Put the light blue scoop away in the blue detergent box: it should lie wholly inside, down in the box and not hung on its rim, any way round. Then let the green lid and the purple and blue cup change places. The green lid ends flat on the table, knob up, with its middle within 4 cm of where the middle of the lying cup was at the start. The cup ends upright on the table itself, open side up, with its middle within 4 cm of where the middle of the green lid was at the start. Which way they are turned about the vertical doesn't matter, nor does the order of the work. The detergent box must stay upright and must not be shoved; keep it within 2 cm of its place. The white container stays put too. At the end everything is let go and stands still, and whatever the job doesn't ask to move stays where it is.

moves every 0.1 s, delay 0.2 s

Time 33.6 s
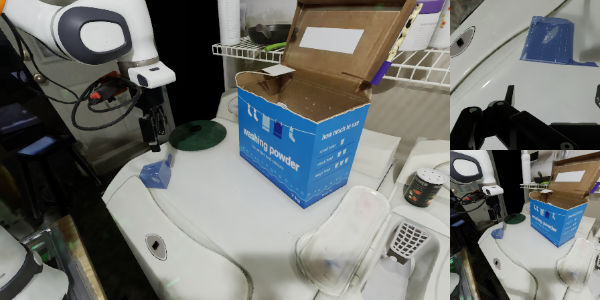C534 R451579375497600498491502600087e379465295

R482514500502504497500
R484512500502504498500
R486511499502503498500
R487510500503503498500
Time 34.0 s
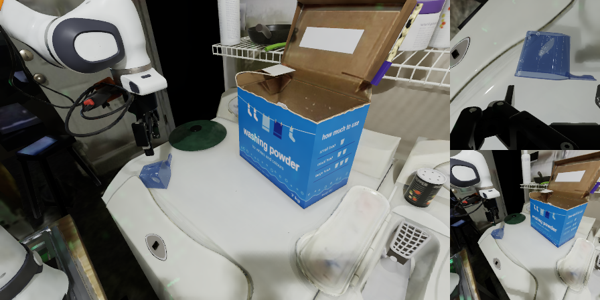C534 R446583376498600498493502600087e378465294

R487511500503503497500
R487511499503503497500
R488509498502503497500
R491507498502502498500
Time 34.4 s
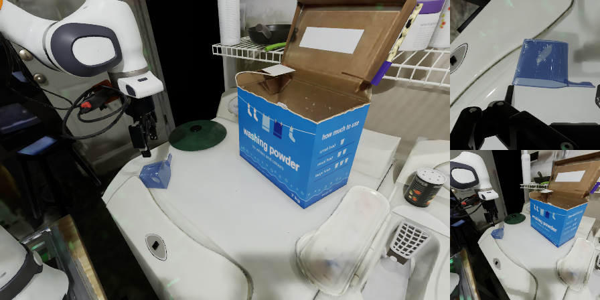C534 R443584377498600499494501600087e377465294

R493505498502502498500
R495505498502502498500
R495505497502502498500
R495505497502502498500
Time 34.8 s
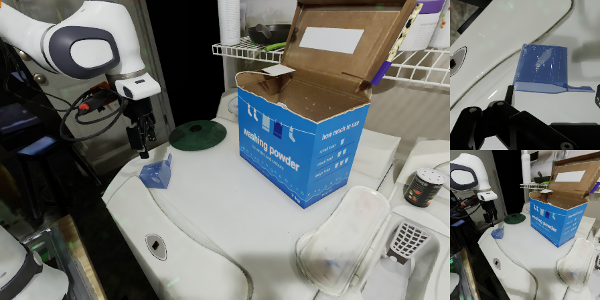C534 R442585377498600498495501600087e377465294

R495504497502502498500
R496502498
R498501498
hold
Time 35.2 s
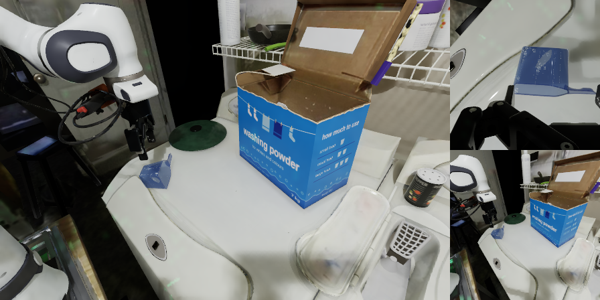C534 R441586377499600499496501600087e376465293

hold
hold
hold
hold
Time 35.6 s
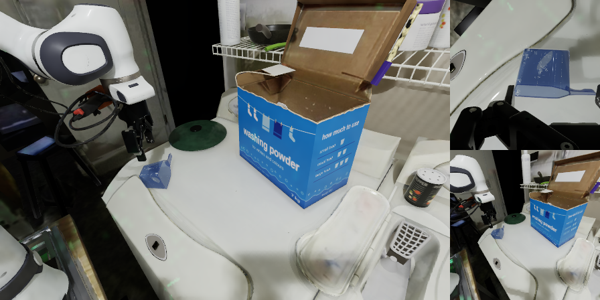C534 R440586376501600501497500600087e375466292

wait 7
R501500502
R501499502
R501499502
hold
hold
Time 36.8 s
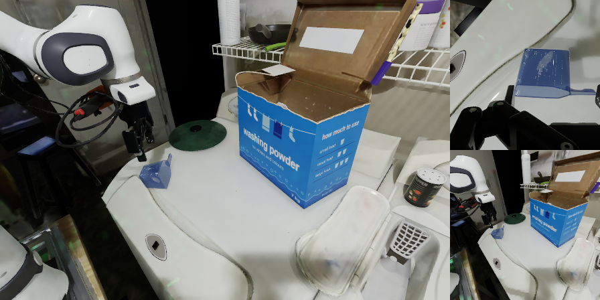C534 R441586376500600500497500600087e375465292

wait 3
R493510498500502500500
R486521497500504500500
R485529497500505500500
R485535496500504500500
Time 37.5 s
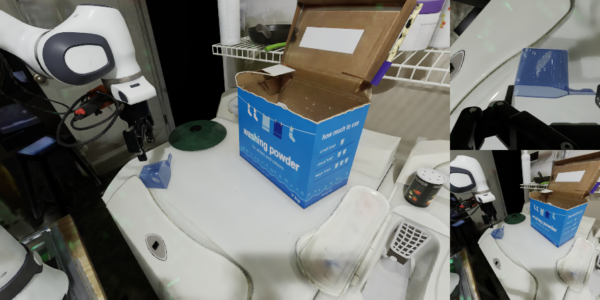C534 R440587377500600501497499600087e376465293

R490535496500503499500
R493534497
R495532498
R497529498
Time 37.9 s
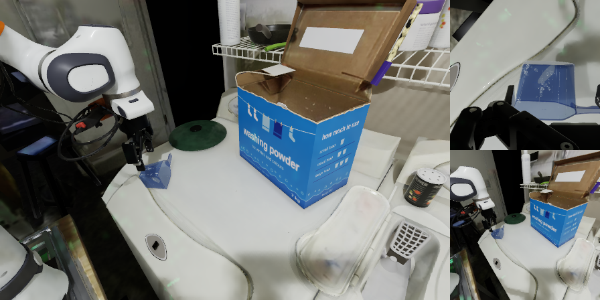C534 R438595377499600501500499600087e378465295

R498524498
R499520497
R500517497
R500514496
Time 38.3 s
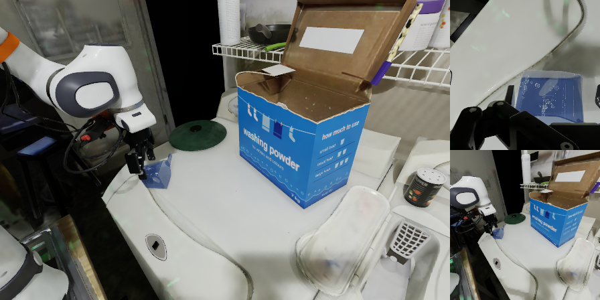C534 R436603377499600501500499600087e384464301

R501512496
R501512495
R501512495
R501511494
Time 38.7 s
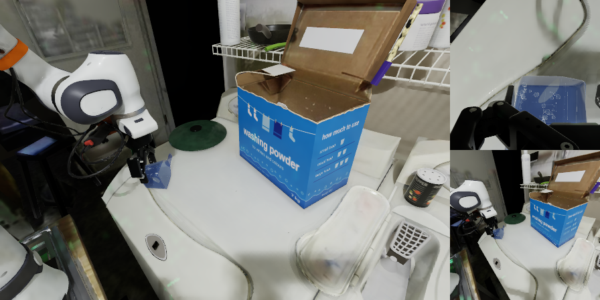C534 R436607377498600501501499600087e386464304

R501509494
R501506494
R502503494
R502502494
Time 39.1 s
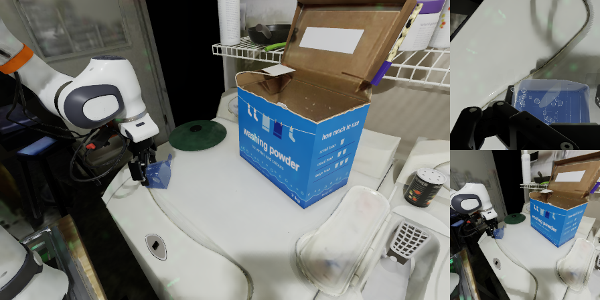C534 R436610377498600502501498600087e388464306

R502501494499501497460
R501501495499501498460
R500500496499500499460
R500499497500500499460
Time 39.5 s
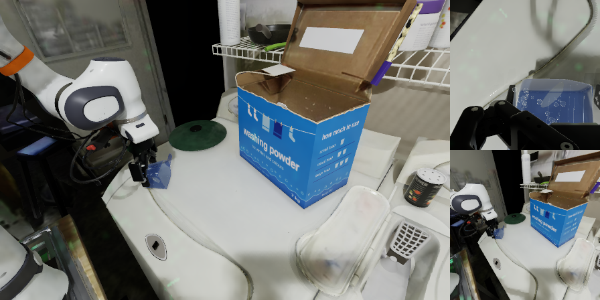C534 R436610377499600501501499600081e388465306

R500500497500500500460
R500500497500500500460
R499500498
hold
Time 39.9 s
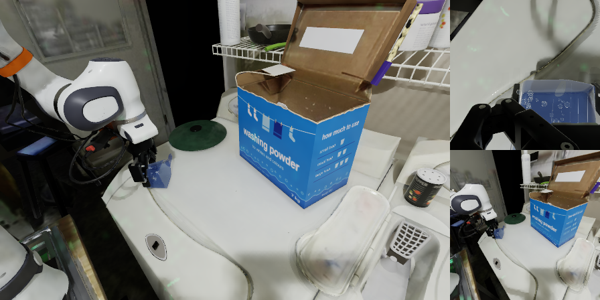C534 R437610377500600501501499600076e388465306

hold
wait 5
R509484500500507500490
R518469500500514500490
R531466499500519500490
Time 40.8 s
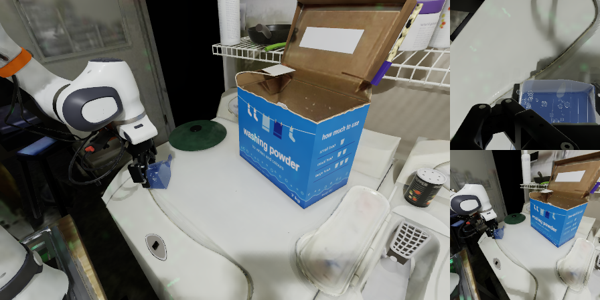C534 R436610376500600501502499600076e388464306

R541467500500520501490
R541475500500518501490
R544485499499517502490
R546493500498517503490
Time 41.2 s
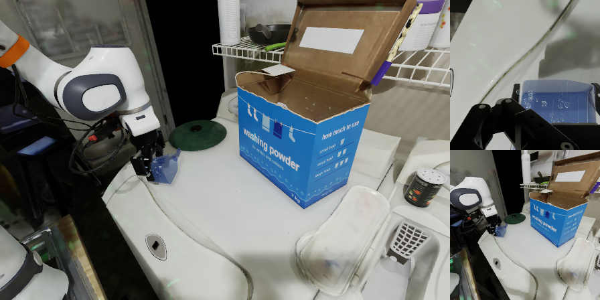C534 R445603375502600502518498598076e385464303

R549498500498516503490
R539501502498513503490
R541502503498513503490
R543502503498513503490
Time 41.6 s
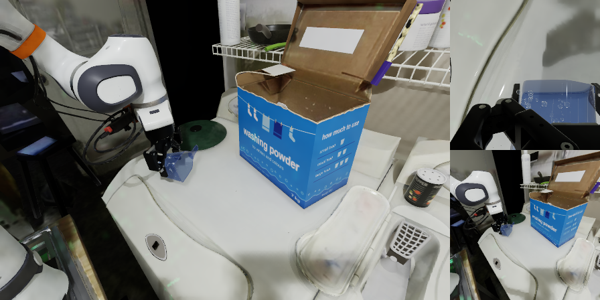C534 R457599374503600502533497594076e388464304

R549501503498515503490
R541501502498512503490
R543503502498513504490
R542505502498513504490
